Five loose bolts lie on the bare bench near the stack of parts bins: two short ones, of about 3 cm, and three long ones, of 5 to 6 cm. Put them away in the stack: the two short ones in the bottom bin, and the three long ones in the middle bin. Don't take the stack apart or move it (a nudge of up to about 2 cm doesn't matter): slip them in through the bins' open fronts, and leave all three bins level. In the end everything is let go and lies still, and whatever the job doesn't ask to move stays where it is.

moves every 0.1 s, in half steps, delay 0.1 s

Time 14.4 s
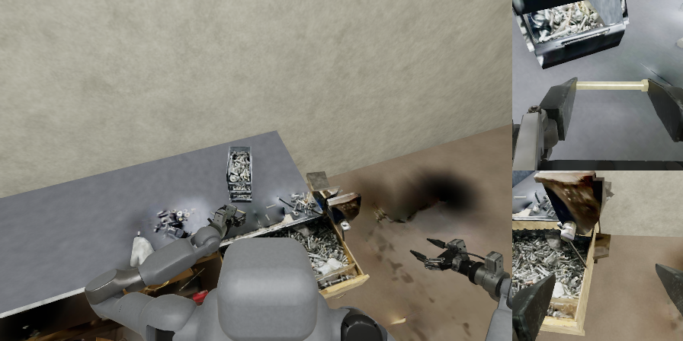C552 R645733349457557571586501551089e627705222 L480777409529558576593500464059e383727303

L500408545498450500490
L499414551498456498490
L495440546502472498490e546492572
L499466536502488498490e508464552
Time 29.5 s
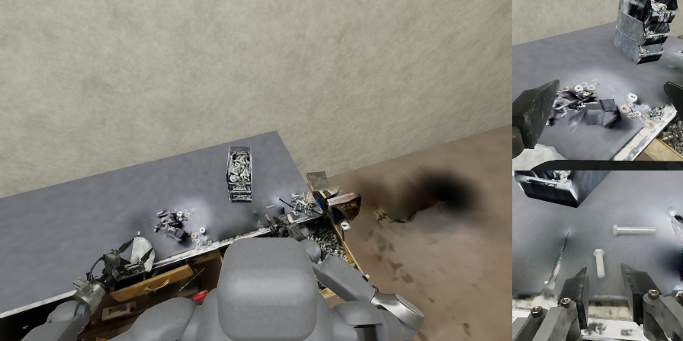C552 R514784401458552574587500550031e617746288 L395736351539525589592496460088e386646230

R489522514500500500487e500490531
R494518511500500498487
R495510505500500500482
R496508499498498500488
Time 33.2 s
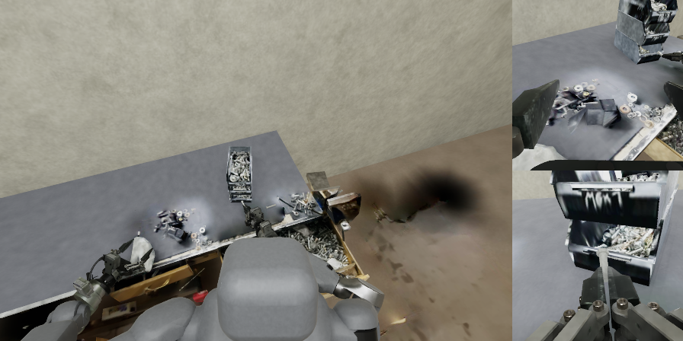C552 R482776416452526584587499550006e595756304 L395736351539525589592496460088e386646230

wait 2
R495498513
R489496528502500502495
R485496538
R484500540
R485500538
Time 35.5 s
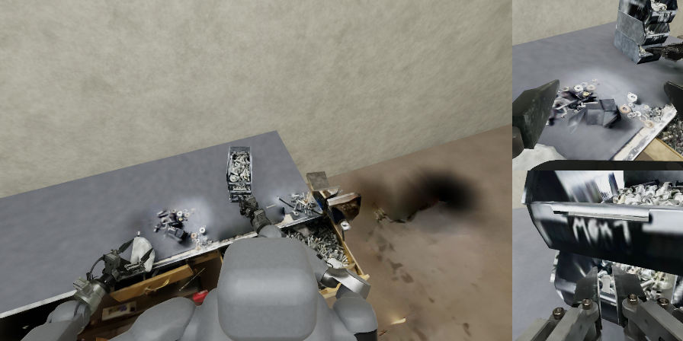C552 R476776431452524584587500550015e585756311 L395736351539525589592496460088e386646230

hold
R507498487498500498500
R513494472
R520492457
R524498446
R533502443496500499500
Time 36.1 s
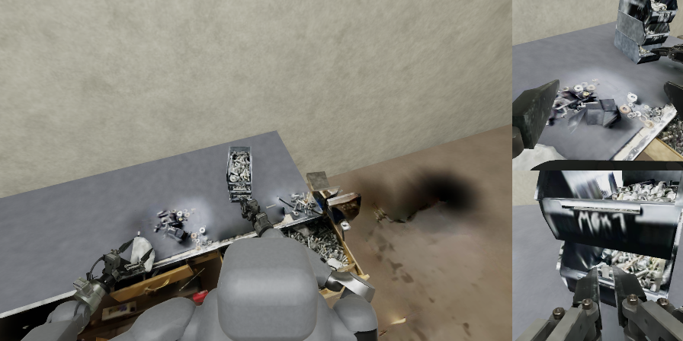C552 R479775425452525584587499550015e590756308 L395736351539525589592496460088e386646230

R539500444
R574498461487506493540
R605504473478510488540e552490453
R622494490478512488540e550484463
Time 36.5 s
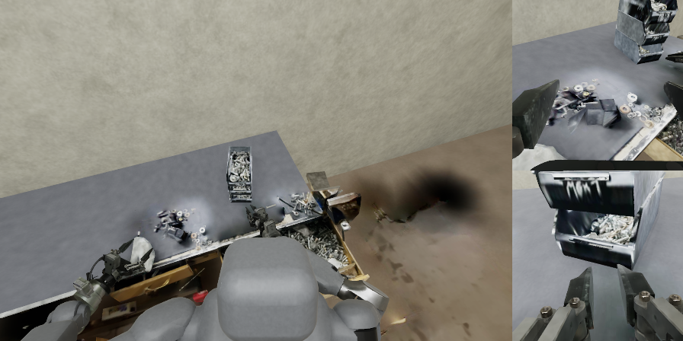C552 R491778415455535582588499548034e599755300 L395736351539525589592496460088e386646230

R624498499474514489526
R608502510481512490514
R584500518489510494506
R550514515493506495500e533468518
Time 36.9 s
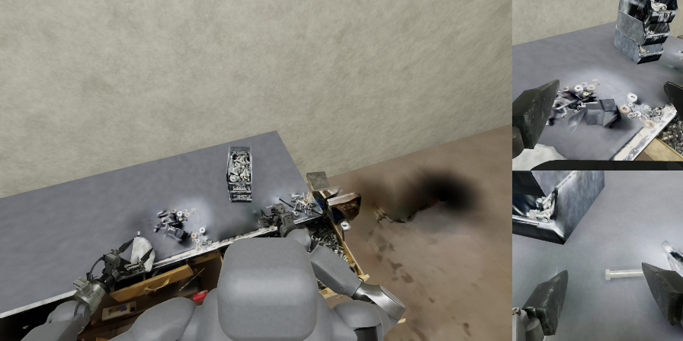C552 R513779414465551579591500541069e608751296 L395736351539525589592496460088e386646230

R523514517e529468528
R508506512
R503502505
R502496502
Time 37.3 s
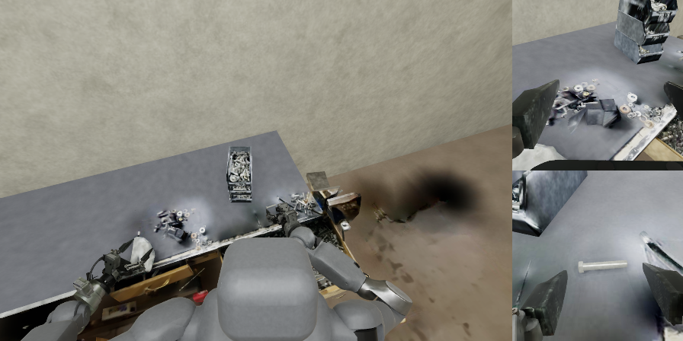C552 R518782416467553578592499539069e612747298 L395736351539525589592496460088e386646230

R502496502
R500496502
R499496504
R500496502
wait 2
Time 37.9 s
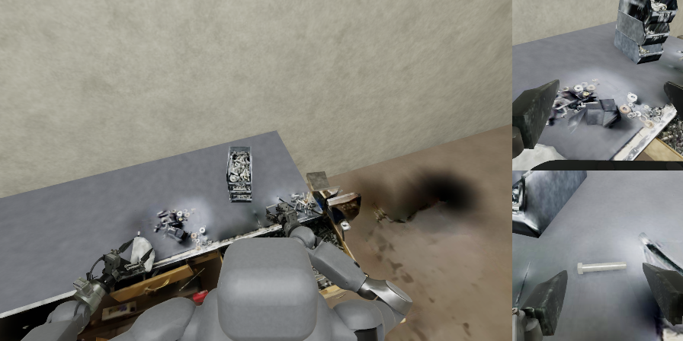C552 R518782416467553578592499539069e612747299 L395736351539525589592496460088e386646230

hold
R494510509
R490520519
R490526521
R492526519e499488526
R493522515e505484525
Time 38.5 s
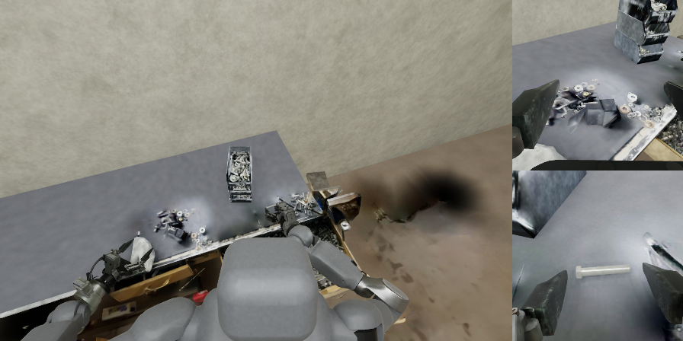C552 R516785419467553578592500539069e610747300 L395736351539525589592496460088e386646230

R498518512
R501512506500500500460
R500506502500500502460
R500508498498500500460e506490509
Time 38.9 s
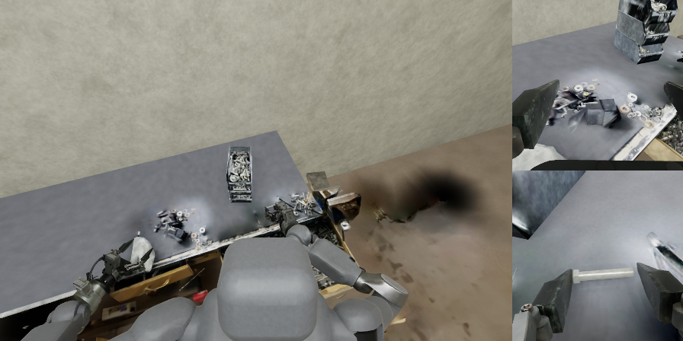C552 R515787422467552579592500539056e610745304 L395736351539525589592496460088e386646230

R500508498498500500460e506490509
R501508496498500498460
R503508496498500500460
R501508496
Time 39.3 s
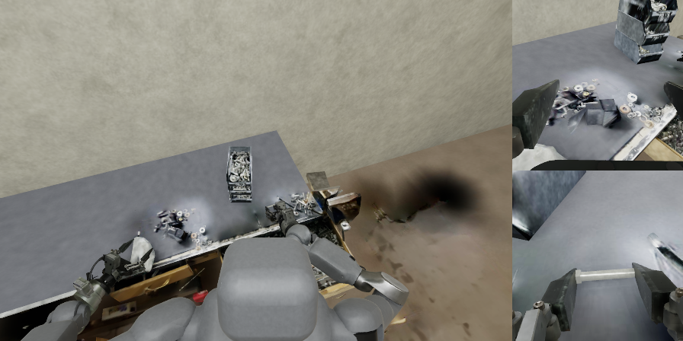C552 R515787422467552579592500539052e611744305 L395736351539525589592496460088e386646230

R501508496
R501506496
R500506498
R499486496
R497466495498504498490
R471432494498512500490
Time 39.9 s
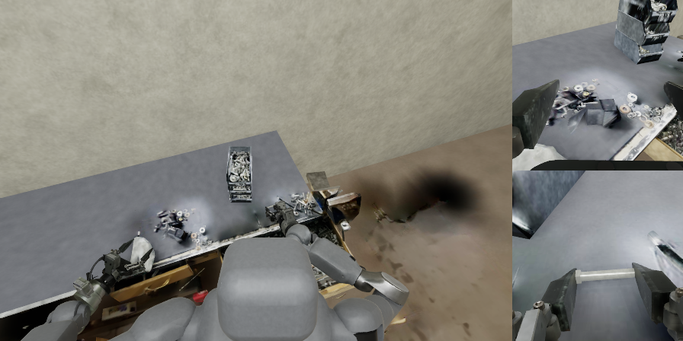C552 R516787421468554578593500538052e609745306 L395736351539525589592496460088e386646230

R440398495500520502490e434522549
R398388489499524504490e384536568
R380398488500528502490
R364416489497528504490
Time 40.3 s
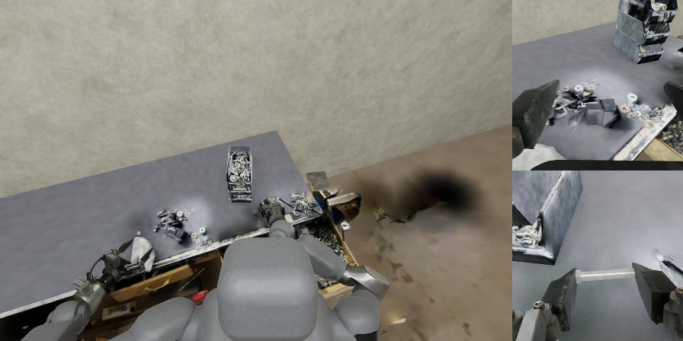C552 R506773419485558580598498520052e594750313 L395736351539525589592496460088e386646230

R365430493495528503490
R387444505497520504490e357476567
R404454513499512504490e392474543
R454464528502508498490
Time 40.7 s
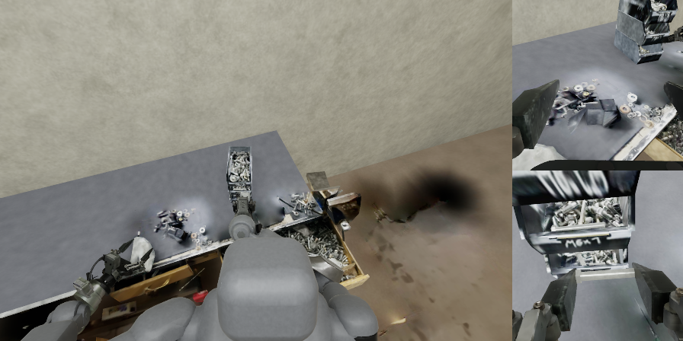C552 R484764416497561579600500504052e563753323 L395736351539525589592496460088e386646230

R470482521
R494484519
R498484510
R499488504
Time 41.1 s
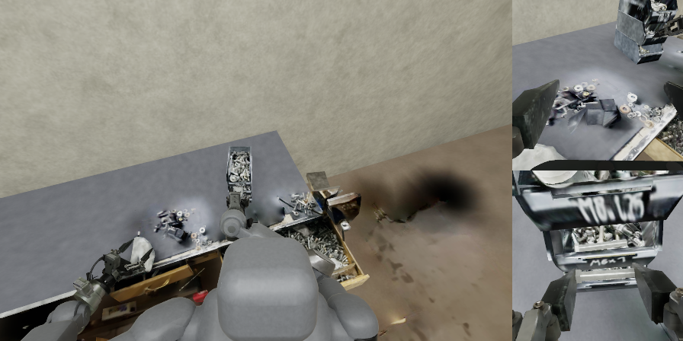C552 R478760420499561580600499502052e555750328 L395736351539525589592496460088e386646230

R500488502
R500490502
R498494502
R500494502
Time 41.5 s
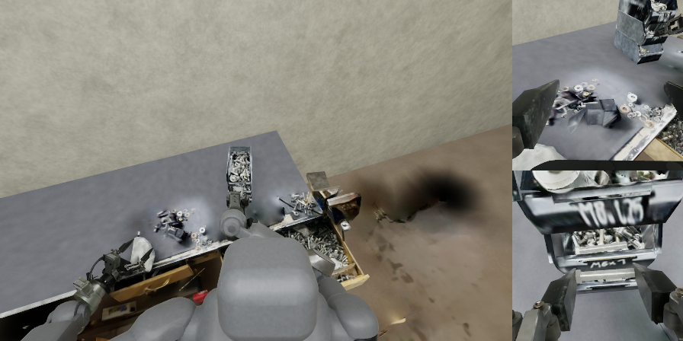C552 R478759421499560580600500501052e555749328 L395736351539525589592496460088e386646230

R500498500
hold
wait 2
R501498514
R500496531
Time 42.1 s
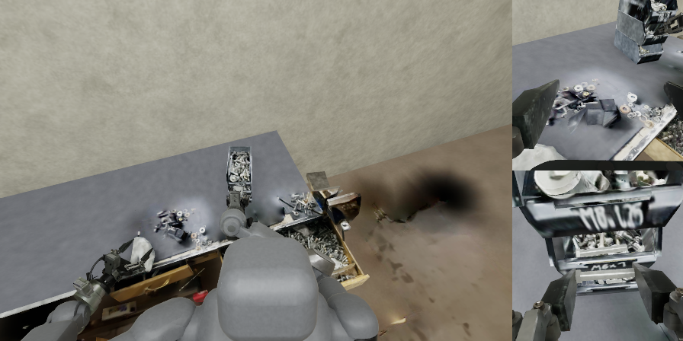C552 R478759421499560580600500501052e555749329 L395736351539525589592496460088e386646230

R503496539e515462541
R502502535e521462541
R509506530
R506510521
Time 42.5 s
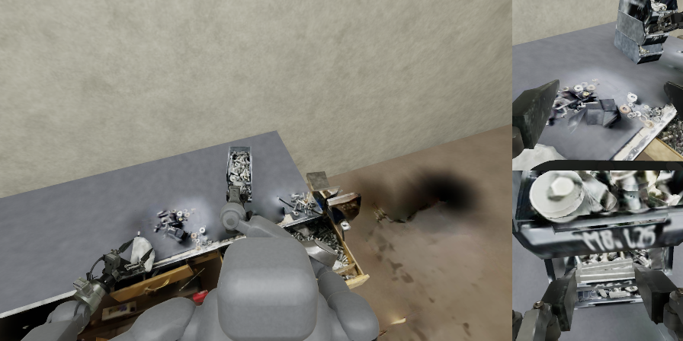C552 R478759427499561580600500501052e557743335 L395736351539525588592496460088e386646230

R504510511502502500514e520470526
R503504505502502500509e524462533
R505498505501500496507
R505498505
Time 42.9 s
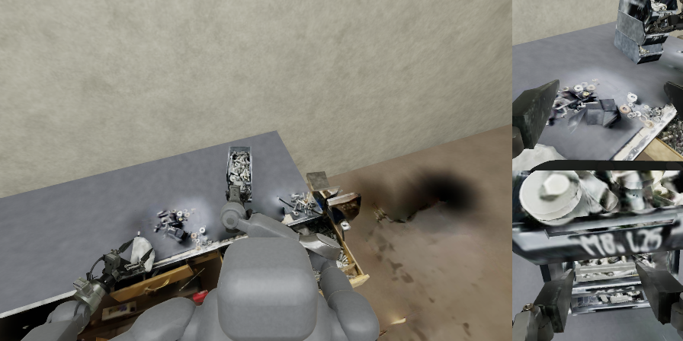C552 R478761429500560580600500500059e560738339 L395736351539525588592496460088e386646230

R503500505
hold
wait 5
R502490488
R502482478
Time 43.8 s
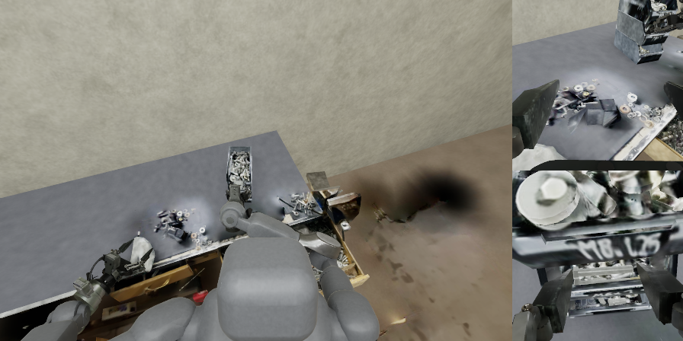C552 R478760429501560580600499500059e560739339 L395736351539525588592496460088e386646230

R498484459e498538469
R498494445502498502500e457600402
R520520424492484509529e538564430
R557506435495468503529
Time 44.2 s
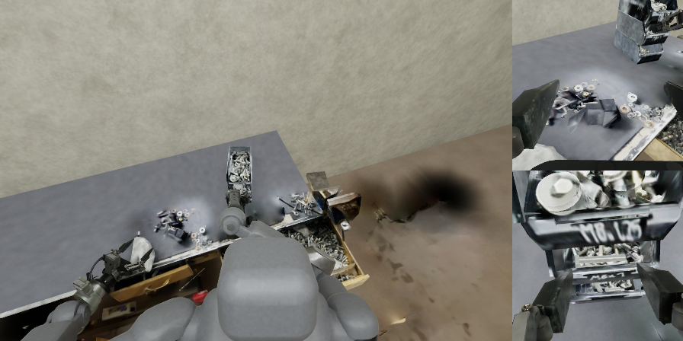C552 R479758421497559580600499504063e559748329 L395736351539525588592496460088e386646230

R581492460502470500521
R571492469502474500506e646468491
R547494478500484500500e609458506
R536488491505494497500
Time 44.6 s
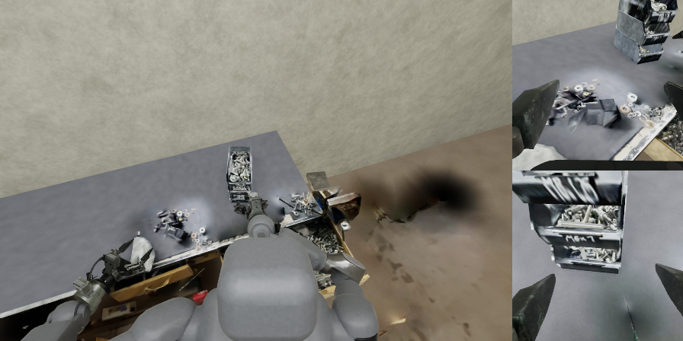C552 R490758412480560577597501524089e582748325 L395736351539525588592496460088e386646230

R512494492
R505500497e513490505
Re507492505
hold
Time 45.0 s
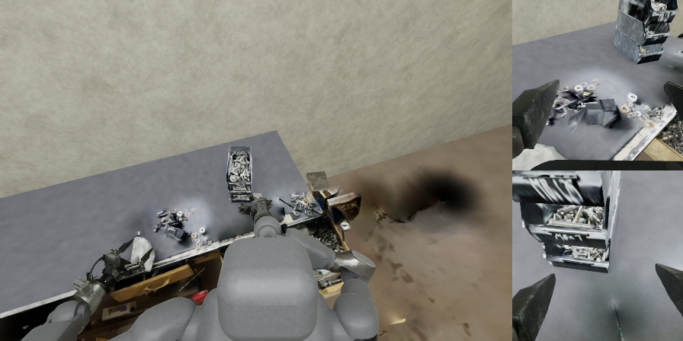C552 R493757411479560578597500526089e589745326 L395736351539525588592496460088e386646230

hold
hold
hold
hold
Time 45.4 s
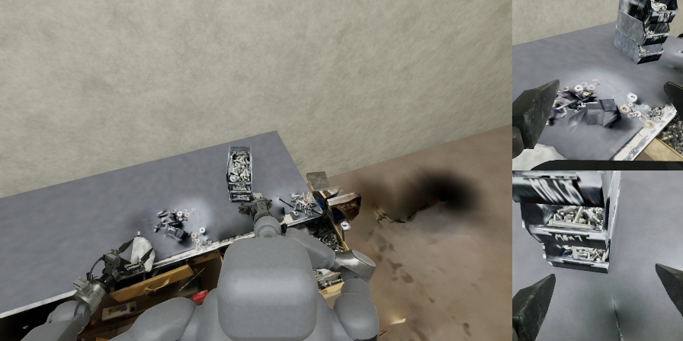C552 R493757411479559578597500526089e589744326 L395736351539525588592496460088e386646230

hold
hold
hold
hold
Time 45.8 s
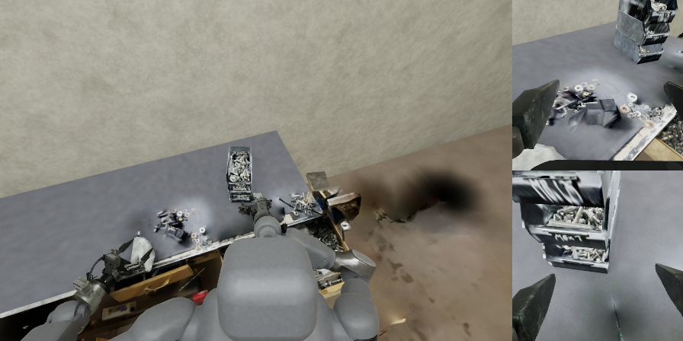C552 R493757411479559578597500526089e589744326 L395736351539525588592496460088e386646230

hold
hold
hold
hold
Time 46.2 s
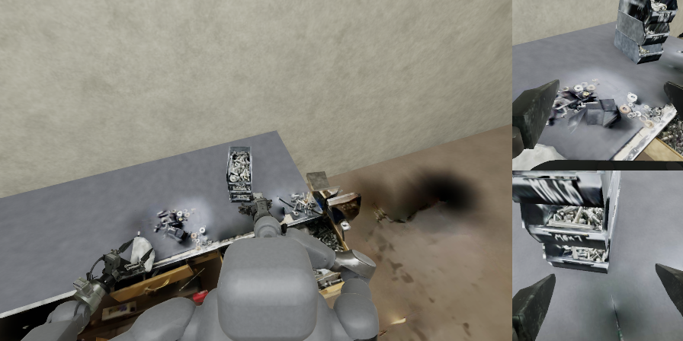C552 R493757411479559578597500526089e589744326 L395736351539525588592496460088e386646230

done
